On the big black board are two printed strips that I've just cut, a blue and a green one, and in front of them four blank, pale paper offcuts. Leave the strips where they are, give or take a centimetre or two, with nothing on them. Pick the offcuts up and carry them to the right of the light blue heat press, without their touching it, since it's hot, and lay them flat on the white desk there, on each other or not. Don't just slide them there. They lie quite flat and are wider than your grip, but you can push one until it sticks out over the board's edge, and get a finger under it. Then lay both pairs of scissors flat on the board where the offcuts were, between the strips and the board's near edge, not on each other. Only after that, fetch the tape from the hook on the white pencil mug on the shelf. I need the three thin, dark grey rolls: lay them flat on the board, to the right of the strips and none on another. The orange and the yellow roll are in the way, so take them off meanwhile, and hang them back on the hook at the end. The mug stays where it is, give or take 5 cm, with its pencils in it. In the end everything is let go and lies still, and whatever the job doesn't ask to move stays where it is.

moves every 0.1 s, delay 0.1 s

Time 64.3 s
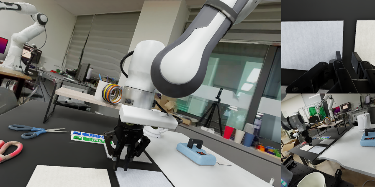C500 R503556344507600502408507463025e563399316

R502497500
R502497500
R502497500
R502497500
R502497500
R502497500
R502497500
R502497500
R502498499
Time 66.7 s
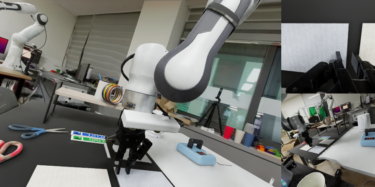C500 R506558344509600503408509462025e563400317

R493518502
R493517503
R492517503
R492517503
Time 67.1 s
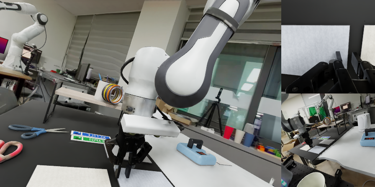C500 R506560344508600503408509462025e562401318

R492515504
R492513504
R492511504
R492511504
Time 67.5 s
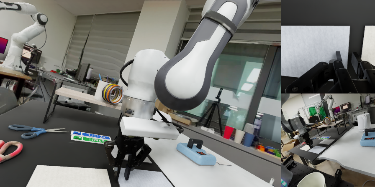C500 R506562344508600503408509462025e561402319

R492510504
R494510503
R496508502
R497505501
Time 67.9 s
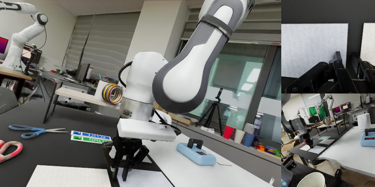C500 R505564345508600503408508462025e559403320

R498501500
R499501500
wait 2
R502501501
R504501502
R510500504
R516499507499499501500
R526498509
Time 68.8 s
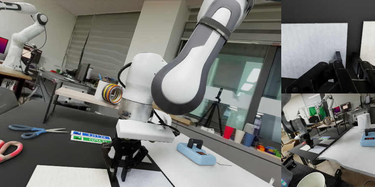C500 R504564345507600503407508463025e559404320

R534497511
R533495509
R536494508499497498500
R536493506499497498500
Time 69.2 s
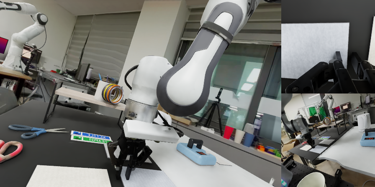C500 R508564349505600503407506463025e561403322

R535492504499497498500
R530491502500497498500
R528491501
R525490500
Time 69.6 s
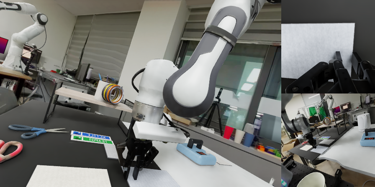C500 R513564351506600502408506462025e563403322

R523489500
R523489501
R521489501
R520490501
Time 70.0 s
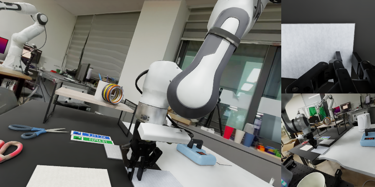C500 R516564352507600502408507462025e564402322

R519489501
R517489500
R515491499
R514491498
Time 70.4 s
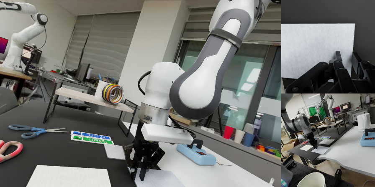C500 R518564353507600502408507462025e565402323

R513491498
R500500500500500500500
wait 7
R501489500
R501478500
R512476504497500508500
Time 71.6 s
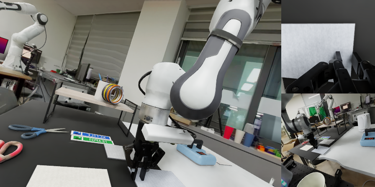C500 R518564353506600502408507462025e566402323

R525474508494499515500
R540477512492499520500
R551482514492499523500
R553486512492499525504e603502523
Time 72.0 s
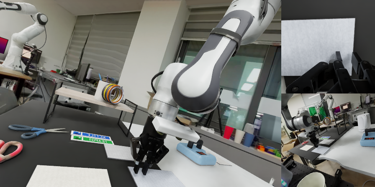C500 R521560356492600495407491464025e576400326

R550488510492498527500e618514523
R546491509491498530505e633527520
R542491511490499533500e645541513
R540491513489499535500e652553501
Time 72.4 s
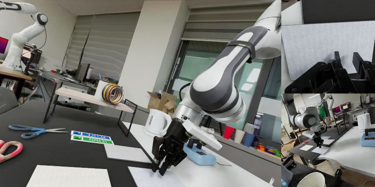C500 R534558360475596487410472465030e601402332

R538490513489499536500e650563487
R534488514489499537500e639569474
R528487517491499537500
R521487516492498535505
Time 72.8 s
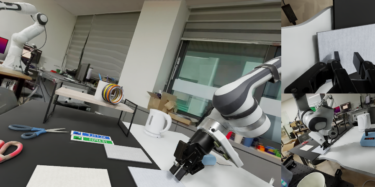C500 R550558364450583477421445473030e636415331

R515486515493498531505
R509487511495497523500
R505496507497497516500
R502502503498497511500
